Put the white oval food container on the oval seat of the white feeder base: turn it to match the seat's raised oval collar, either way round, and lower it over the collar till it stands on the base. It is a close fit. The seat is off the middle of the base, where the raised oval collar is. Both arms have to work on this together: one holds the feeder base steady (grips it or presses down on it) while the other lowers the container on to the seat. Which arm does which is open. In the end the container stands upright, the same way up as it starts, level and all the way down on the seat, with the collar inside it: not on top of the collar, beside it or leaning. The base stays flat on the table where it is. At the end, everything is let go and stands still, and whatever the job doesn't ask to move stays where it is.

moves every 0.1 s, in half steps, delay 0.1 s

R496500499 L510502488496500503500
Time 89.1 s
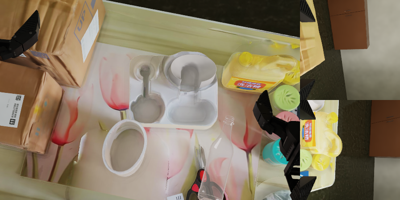C577 R574698302505559581600503491108e563691182 L437664341547527584587502451108e412693220

R491500496498498502500 L520504476491500504500
R480502494495496503487 L535504460485498507500
R478498494495496503487 L545504450482498510500
R479494498497498505489e508498519 L549500450486500511500
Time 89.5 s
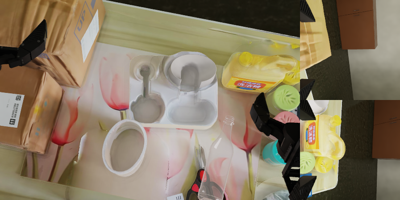C577 R571699301503562579600504493104e563691183 L442666334545536582588500452108e411693221

R476496494495498505480e525494515 L546502452494502509500
R493502495495498503485 L531500469495502505500
R504500501498500500489 L512500487490500502500e408460518
R491500496496498501495 L518502476483496507500e373434548
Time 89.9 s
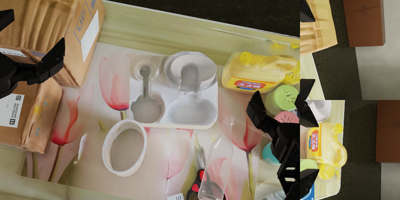C577 R567698300500564577600507495084e565690186 L450667327544543579587502450108e409691224

R474502491493496505500e529492513 L521500453476492511500e343406553
R487502496495498503500 L518490447479494508500e353406541
R489504496495498503485 L528486423474492511500e330376540
R472502493493496505485e519492515 L532492404466490513500e328354546
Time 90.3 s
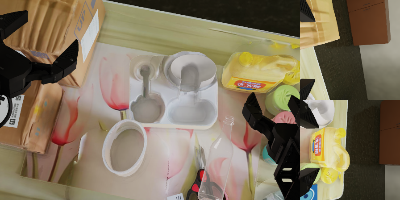C577 R563699299497567574600509496081e569689188 L456669327543547577586504450108e397685227

R468504492491494506488e522492518 L539502390456488515500e340340558
R481504496495496503495 L522516406456486513500e378364553
R479504498495496503484 L520532404451486518500e400360561
R469508496491496506485e532488506 L525540411455488521500e422358568
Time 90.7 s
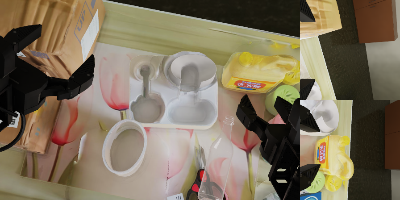C577 R558699297492570571599512499066e572688190 L464666315540556572587501451108e379669234

R458510496491494506488e547482503 L536534424465492519500e449364573
R478510494494496501495 L526518456484500511500
R473510497495496503484 L523516463489502508500
R463514499491496506485e532484508 L533522453483498507500
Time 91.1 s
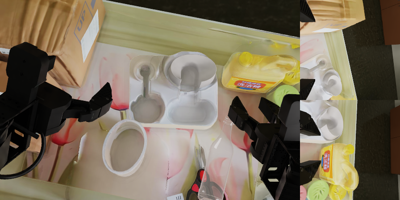C577 R552701296488573567599516501052e577686191 L469671303530574560589500455108e370648246

R453514499491494506489e541480510 L540524443482500510500e534498559
R458518496490492502482 L536530444485500507500e525494546
R455518497491492506484 L526540446487498507500
R455516501491494506488 L521548443485500507500
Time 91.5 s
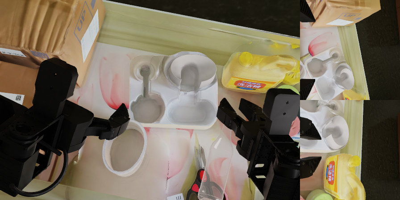C577 R543704296482577561598520504033e581684193 L476677292524582551591500458108e375646255

R472508502495498503495e520488510 L511528465491500506500
R472508502495498505485e524486509 L509528466491500506500e509470527
R469512498493494504486 L514540456489498506500
R457516498491494506490 L518548446487498507500
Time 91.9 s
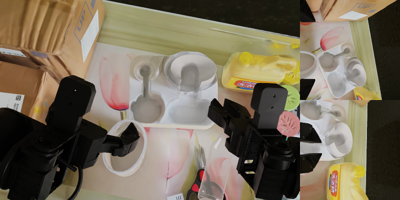C577 R537706295478579557597524505019e583682196 L479684284521587545591499459108e377641261

R472508502496498503500 L511530463491500506500
R478506500496498503493 L508526468493500505500
R482506500496498503493e506494511 L510528467493498504500
R480506502e508494511 L509530466491500506500
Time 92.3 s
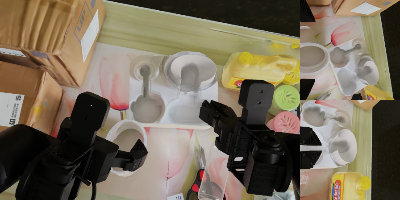C577 R531708295475581553596526506009e581683199 L481691276517591539592499461108e382637267

R486506501498498500500 L507524474493500504500
R488504500496498501500 L504518479495500503500
R492502500 L505514483
R492500502498498502496 L504512487498500502500
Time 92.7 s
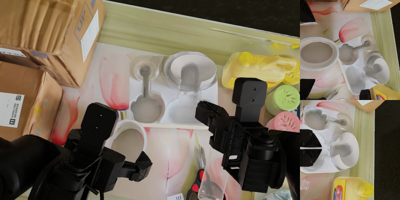C577 R528710295473582551596527507003e582682200 L483696271515593534592500461108e387636272

R492502502 L502510487496500503500
R492502502 L504510489
R492502500 L504510489498500500500
R494502499e511494504 L502510489496500503500
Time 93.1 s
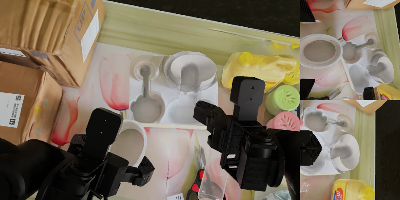C577 R527710295472582551596528507000e582682201 L484698269514593533592500462108e389635274

R496502501e513492504 L502506491e513484512
hold
hold
hold
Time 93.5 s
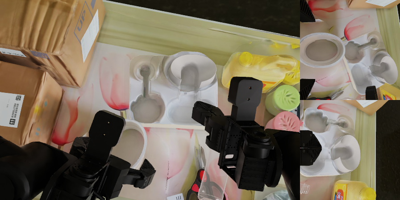C577 R526710295472582550596528507000e583681201 L484699268512594532592501462108e391633276

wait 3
R496506503 L501514504500498498500
R495514505 L501526506
R489530508498498502500 L500546510498496500500
R488544511 L503558514498494500500e511514506
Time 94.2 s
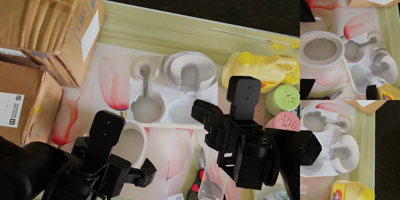C577 R526712296472581551596528508000e582682201 L485702268514594532593499462108e391635276

R489552508 L503566516e516512507
R490548502 L501560516
R493536497 L499544515
R495534497 L500536510
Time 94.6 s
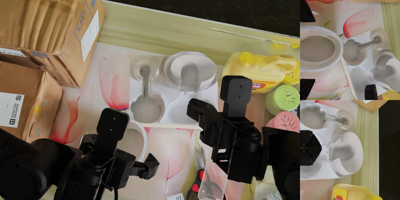C577 R524720299471581551596528508000e580683200 L486714272513594532593499464108e394638276

R498534498 L502530510
R497534495 L502528508
R499526496 L501520506
R499522496 L499514504e510490508
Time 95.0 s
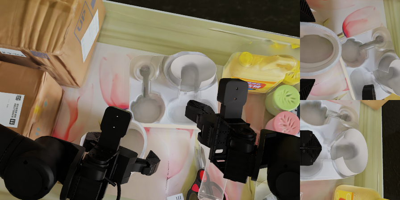C577 R524725299471581551595529508000e580684199 L487719273513594531593499464108e395639277

R501520496 L499510504e510486510
R501520496 L497506507
R501522496 L499506504
R499516496 L500504502
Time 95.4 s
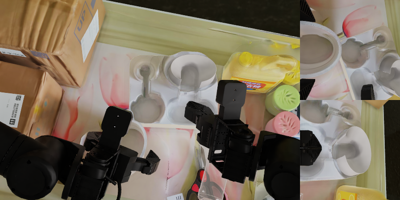C577 R524728299471581551595529508000e580684198 L487721274513594531593499464108e396638278

R499514494 L500502502500500500468
R501514496 L498502502500500500468
R501512496 L498502502500500502473e507488507
R501508496 L498502502500500502487e508488509
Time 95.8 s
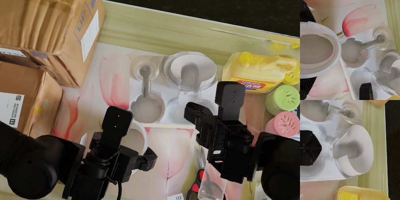C577 R524730299471581551595529508000e580684197 L487721274513594531593499464090e396638278

R499504496 L498502502502500500486
R500504498 L496502501500500500486
R500504498
R500504498
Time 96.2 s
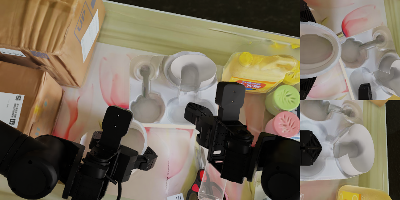C577 R524731299471581551595529508000e580684197 L487721274513594532593499464090e397637278

hold
hold
R500504498
R500508500
R500510500
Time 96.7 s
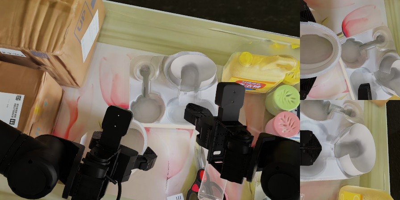C577 R524731298471581550595529508000e580684197 L487721274513594531593499464090e397637278

R502510500
R502512500
R502512500
R502512500
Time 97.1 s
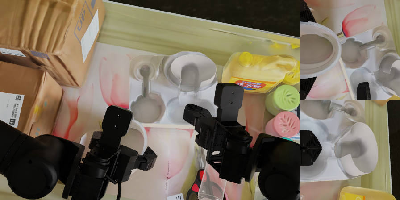C577 R523733298471581550595529508000e579684196 L487721274513594531593499464090e397637278

R502510500
R504512499
R504512499
R504508499
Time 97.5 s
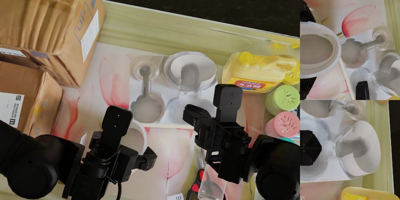C577 R523735298471581550595529508000e579684196 L487721274513594531593499464090e397637278

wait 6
R500500500
hold
R500498500
R498496500
R498496500
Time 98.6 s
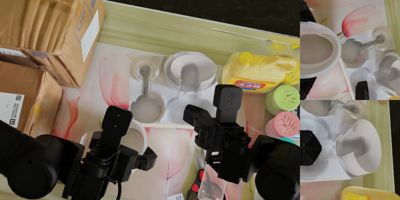C577 R524736298471582550595529508000e579684196 L487721274513594531593499464090e397637278

R498496500
R496496501
R496498499 L500484500
L500468500500502500490
R498500500 L505442507502508498490
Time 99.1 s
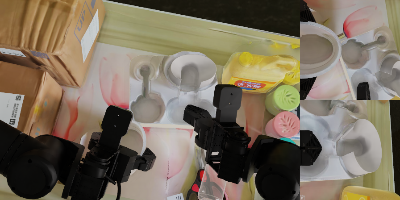C577 R524736298472582550596528508000e579684196 L486720274512594530593500464090e396635278

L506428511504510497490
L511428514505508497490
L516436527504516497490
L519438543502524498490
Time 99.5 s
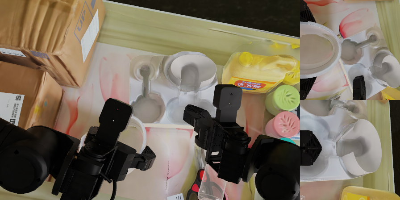C577 R524736298471582550595529508000e579684196 L487709274514595529590500457090e393628278

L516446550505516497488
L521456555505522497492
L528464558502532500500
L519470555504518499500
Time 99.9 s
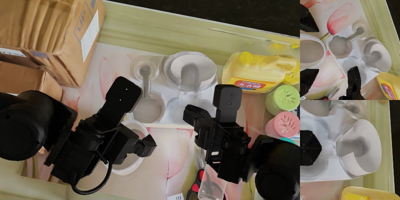C577 R523736298471582550595529508000e579684196 L490700282520595525581499441077e391619277

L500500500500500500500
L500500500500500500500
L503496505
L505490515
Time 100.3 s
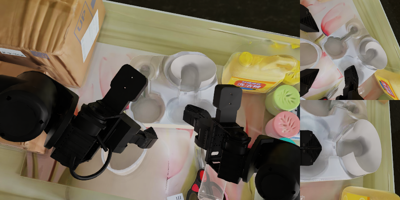C577 R523736298471582550595529508000e579684196 L491699285521595525578499437077e392616278

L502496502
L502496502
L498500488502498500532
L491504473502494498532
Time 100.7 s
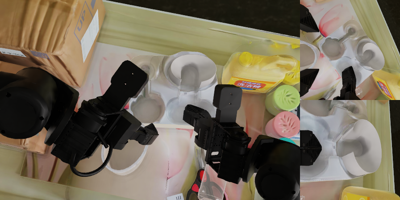C577 R523736298471582550595529508000e579684196 L491698286521594526578500438080e392616277

L482514449500492498525
L475518436500490500510
L474520430500490500500
L476522431500490500500
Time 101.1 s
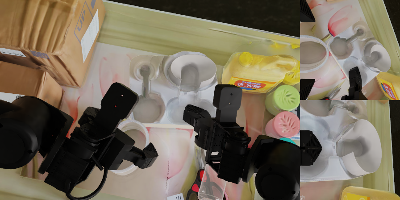C577 R523736298471582550595529508000e579684196 L487700277519594529583500444108e389620276

L488536458498494500500
L498550482
L505554503
L505550507
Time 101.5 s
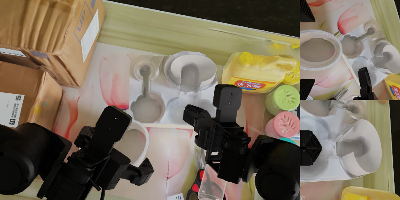C577 R523736298471582550595529508000e579684196 L486708271519594530584500446108e390626276

L506542509
L505528505
L503522505
L505520507
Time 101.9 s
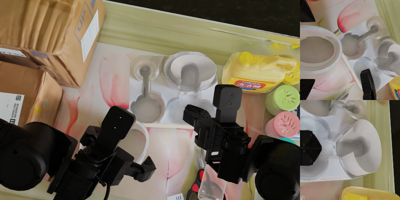C577 R523736298471582550595529508000e579684196 L487715273518594529585500447108e392630277

L503518505
L505514503
L505514503
L503512504
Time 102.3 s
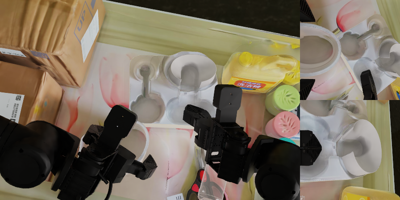C577 R523736298471582550595529508000e579684196 L487719274518594529585500447108e393631278

L503512504
L503512504
L502508502
L502502502500498500468
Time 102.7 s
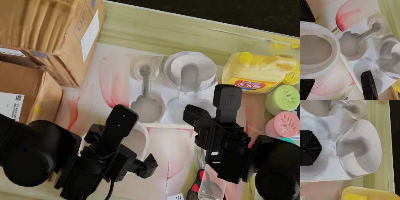C577 R523736298471582550595529508000e579684196 L488721274518594529585500447108e394632278

L502500502500500498468
L502498500500500498472
L500498502502500500486
L500498502502500500487
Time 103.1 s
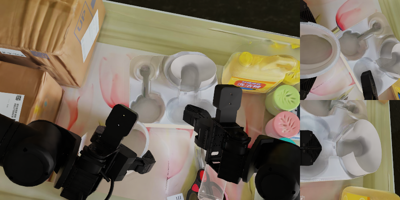C577 R523736298471582550595529508000e579684196 L488721274518594529585500447090e394632278

L502500498500500500487
hold
hold
hold
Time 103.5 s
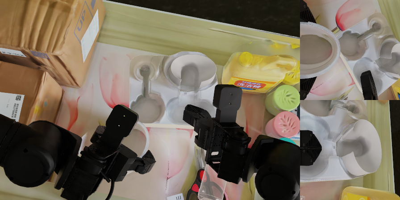C577 R523736298471582550595529508000e579684196 L488721274518594529585500447090e394632278

hold
R500502500 L500484500
L500468500500502500490
R502504500 L504446507502506500490
R502504498 L504430511502508500490
R502504498 L507434513502508498490
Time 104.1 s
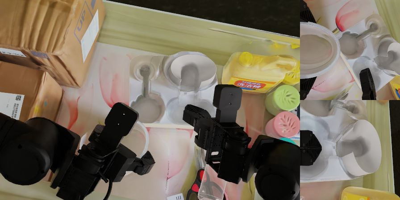C577 R523736299471581550595529508000e579684196 L488714274518594528583500445090e393628278

R502504498 L512440530504514497490
R502504498 L516442542502520500490
R502504498 L516446548504516499490
R502504498 L523456555504520497490e504472501
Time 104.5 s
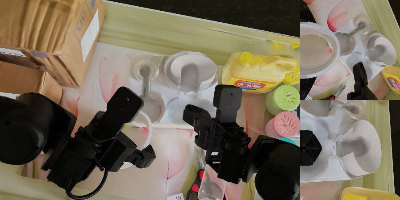C577 R523736299471581551595529508000e579684196 L490703278522594525576500436090e391619277

R502504498 L528466560502528498490e514476507
R502504498 L521474555502520500490
R502504498 L525484554502522500490
R502504498 L534492559502532500490
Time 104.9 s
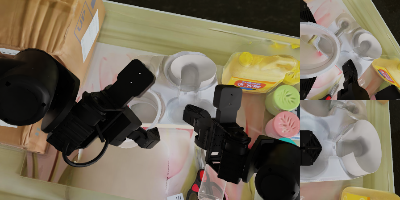C577 R523736299471581551595529508000e579684196 L494697287527594521564499423090e394614279

R502504498 L537492572502534500490
R502504498 L538492568502534500490
R502504498 L538492568502534500490
R502504498 L539492564500534500490
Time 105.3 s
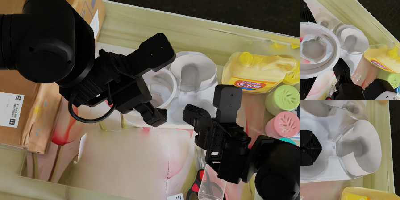C577 R523736299471581551595529508000e579684196 L502696300532594514540500408090e404611283

R502504498 L546494558500532500490e562508523
R502504498 L555496550500532500490e565512522
R502504498 L538498527498518500490
R502504498 L539498523500518500490
